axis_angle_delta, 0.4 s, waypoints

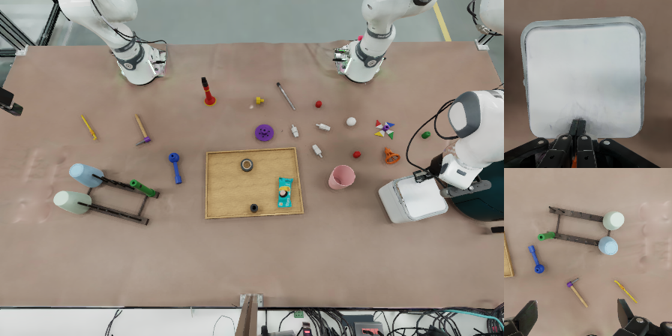R 537 -529 501, -8 -1 -100, -4 -100 1, 85. L 585 584 147, 0 3 -100, 22 -97 -3, 0. Camera 829 28 933, -34 -2 -94, 0 100 -2

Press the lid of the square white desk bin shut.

left position: 0.3 -0.4 -1.0; rotation: -0.60 -0.10 0.79 2.5; gripper: 0.0
